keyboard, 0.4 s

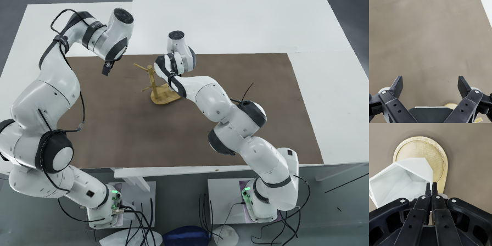R -46 987 762, -4 100 5, 55 6 -83, 3. L -351 786 690, -44 89 13, 23 -2 97, 88. Camera 1118, 0 89 45, 100 0 0

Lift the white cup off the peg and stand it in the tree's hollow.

R> x3
